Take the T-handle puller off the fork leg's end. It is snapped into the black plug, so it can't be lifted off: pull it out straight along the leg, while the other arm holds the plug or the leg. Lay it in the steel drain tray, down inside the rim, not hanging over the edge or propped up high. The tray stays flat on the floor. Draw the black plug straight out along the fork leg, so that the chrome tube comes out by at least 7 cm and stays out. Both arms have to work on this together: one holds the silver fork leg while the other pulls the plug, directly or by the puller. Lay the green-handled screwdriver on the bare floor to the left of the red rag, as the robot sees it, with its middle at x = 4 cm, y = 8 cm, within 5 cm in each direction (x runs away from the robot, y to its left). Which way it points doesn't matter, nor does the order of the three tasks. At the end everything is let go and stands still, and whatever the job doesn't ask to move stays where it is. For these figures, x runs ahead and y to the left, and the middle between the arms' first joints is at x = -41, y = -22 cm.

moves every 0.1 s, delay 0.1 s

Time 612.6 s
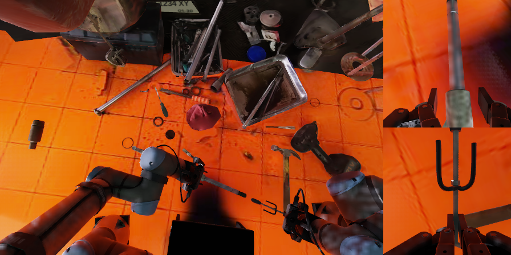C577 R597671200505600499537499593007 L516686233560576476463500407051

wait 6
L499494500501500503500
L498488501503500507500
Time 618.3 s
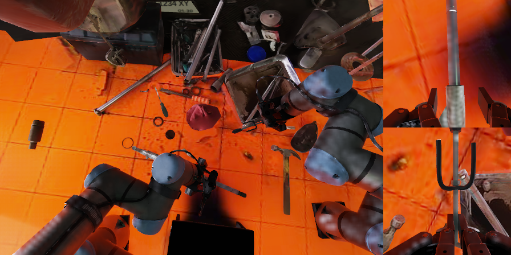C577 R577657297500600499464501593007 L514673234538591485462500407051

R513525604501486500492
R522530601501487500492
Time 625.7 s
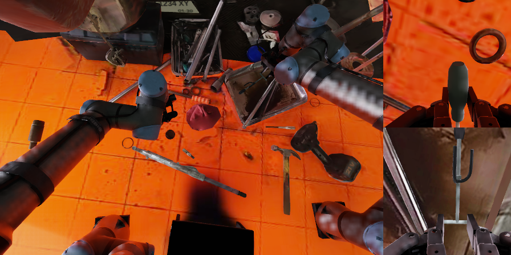C577 R593672359500600500439501579029 L466676314493598516408500460023

R499486500 L500487501
R499492500 L500491501
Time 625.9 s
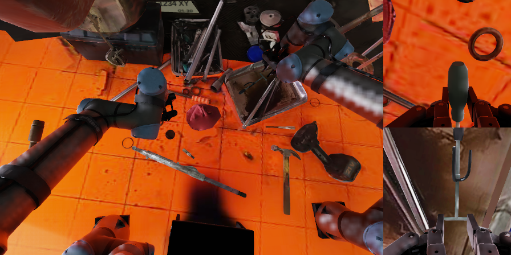C577 R593669359500600500439501579029 L466673314493598516408500460023

R499497500 L500496501
L500497501
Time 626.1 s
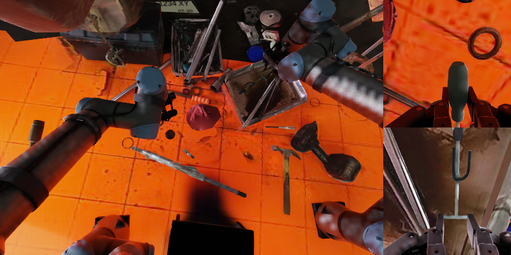C577 R593668359500600500439501579029 L466672314493598516408500460023

L500497502
L500497502
L500498502
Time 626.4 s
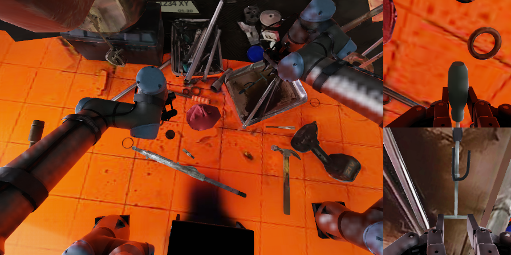C577 R592668359500600500439500579029 L466672314493598516408500460023

hold
hold
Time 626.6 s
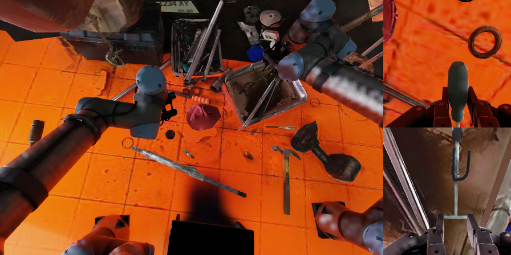C577 R592668359500600500439500579029 L466672314493598516408500460023

hold
L497500492
L490501472500498500490
L482504445499496500490
L476508425499494500490
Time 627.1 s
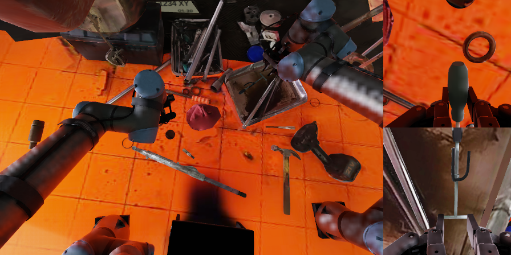C577 R592668359500600500439500579029 L464672309493598516409500459023

L475511418500494500490
L479512425500495500490
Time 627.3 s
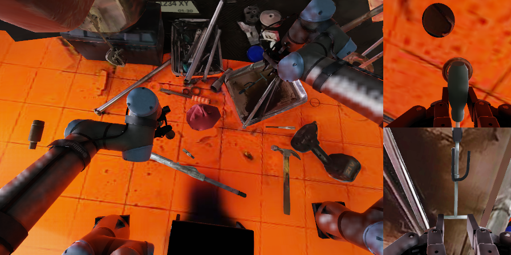C577 R592668359500600500439500579029 L460673295492598516410500456023

L486509447500497500490
L494505475
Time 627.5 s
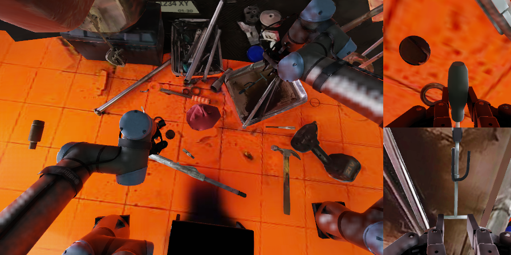C577 R592668359500600500439500579029 L456675282492598516412500453023

L498502493
L500502499
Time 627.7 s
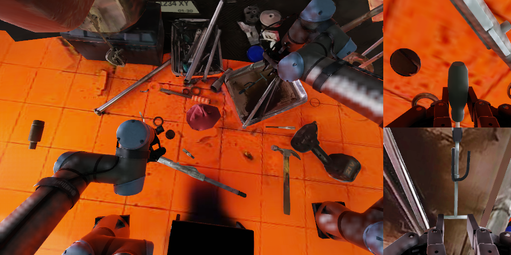C577 R592668359500600500439500579029 L455676278492598516412500452023

L500502499
L500502499
L500502498
L500502498
hold
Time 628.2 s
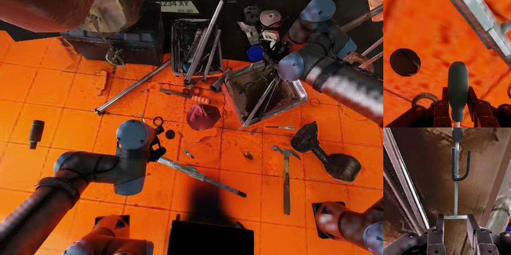C577 R592668359500600500439500579029 L455676278492598516412500452023

hold
hold
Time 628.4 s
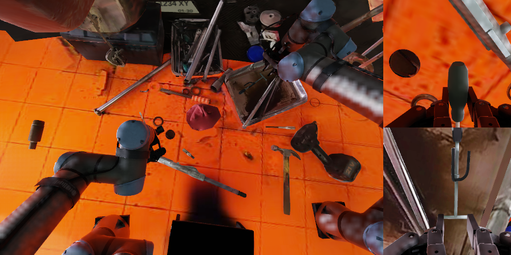C577 R592668359500600500439500579029 L455676278492598515412500452023

hold
L500506500
L500512500
L500517500
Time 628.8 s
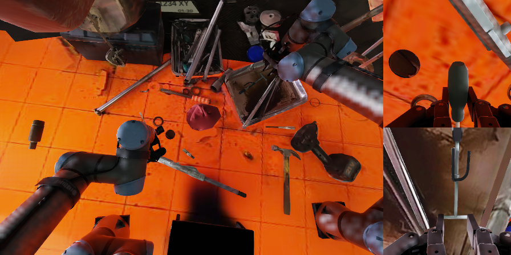C577 R592668359500600500439500579029 L455677278492598515412500452023

L500516500
L500516500
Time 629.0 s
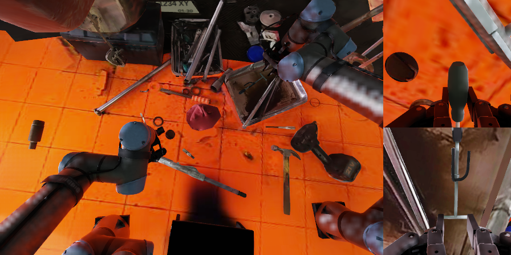C577 R592668359500600500439500579029 L455680278492598515412500452023

L500513500
L500512500
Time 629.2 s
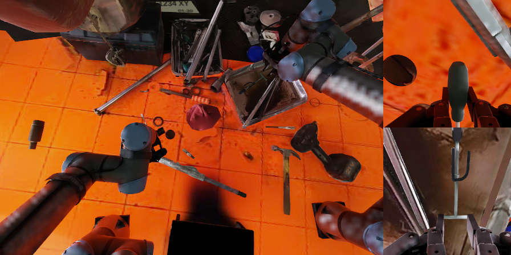C577 R592668359500600500439500579029 L455683278492598515412500452023

L500511500
L500510500
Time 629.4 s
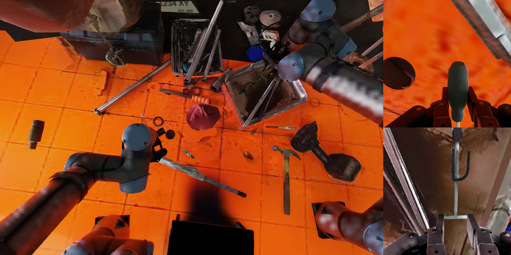C577 R592668359500600500439500579029 L455685278492598515412500452023

L500507500
L500503500500499500519
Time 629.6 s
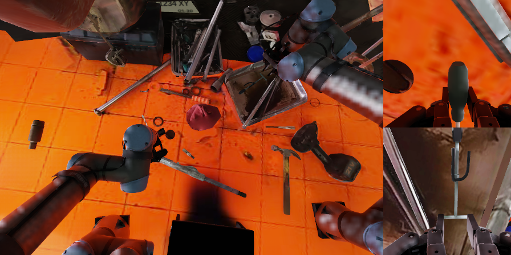C577 R592668359500600500439500579029 L455687278492598515412500452023

L500501500500499500519
L500500500500499500519
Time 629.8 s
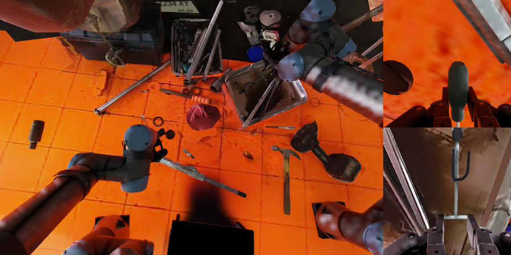C577 R592668359500600500439500579029 L455687278491598515412500452026

L500500500500500500512
hold
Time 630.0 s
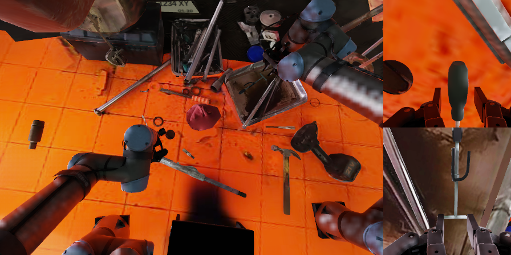C577 R592668359500600500439500579029 L455687278491598515413500451042

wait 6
L500494500
L500488499
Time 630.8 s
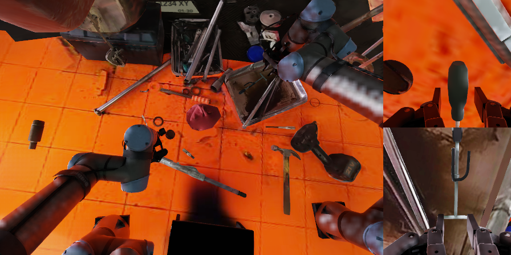C577 R592668359500600500439500579029 L455687278491598515413500451042

L500482500
L500481500
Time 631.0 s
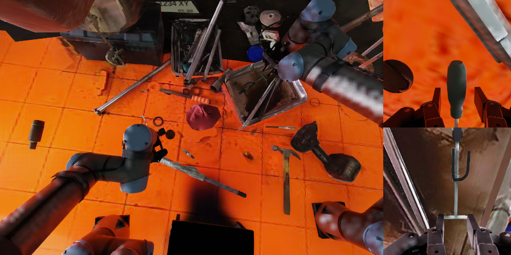C577 R592668359500600500439500579029 L455685277491599515413500451042

L500481501
L500482500
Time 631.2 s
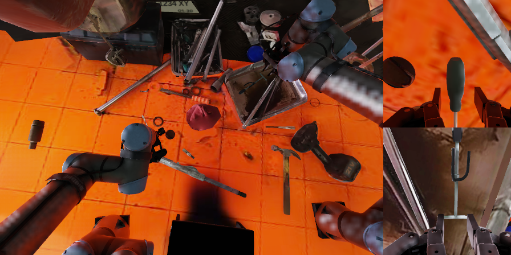C577 R592668359500600500439500579029 L455682277491599515413500451042

L500484501
L500485498
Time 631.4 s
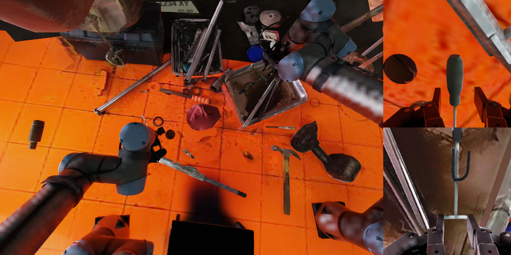C577 R592668359500600500439500579029 L455679277491599515413500451042

L501484496
L501483494
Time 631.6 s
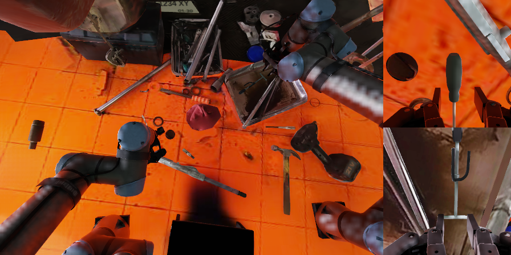C577 R592668359500600500439500579029 L455677277491599515413500452042

L501483494
L500484494
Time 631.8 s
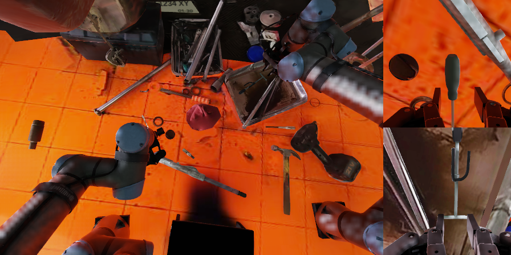C577 R592668359500600500439500579029 L455674275491599515413500452042

L500483494
L500486495
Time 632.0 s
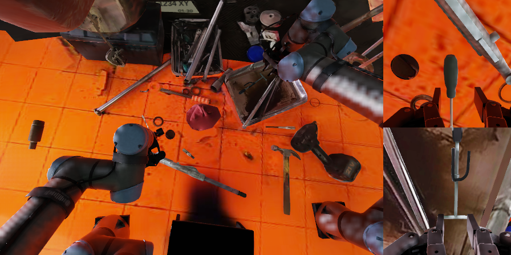C577 R592668359500600500439500579029 L456672274491599515413500452042

L500491498
L500496500
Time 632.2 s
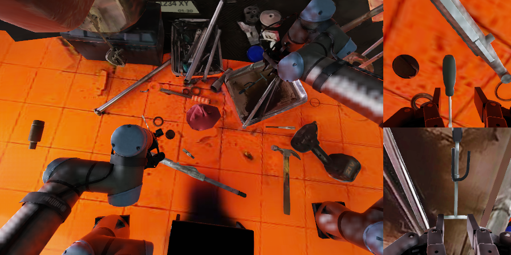C577 R592668359500600500439500579029 L456669273491599515413500452042

L500498501
L500498501
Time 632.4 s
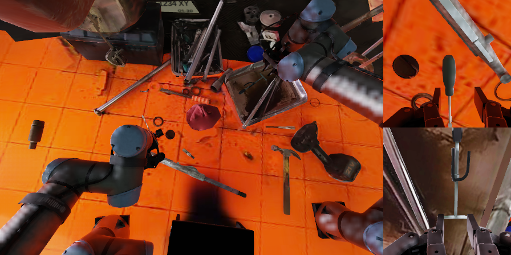C577 R592668359500600500439500579029 L456669273491599515413500452042

L500498501
L500498501
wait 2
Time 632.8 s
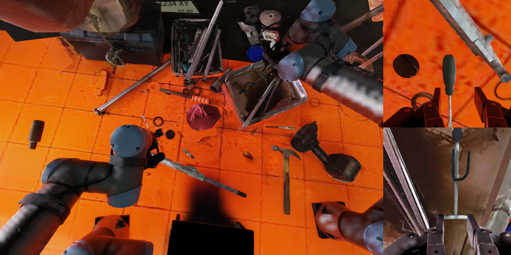C577 R592668359500600500439500579029 L456669273491598515413500452042

hold
hold
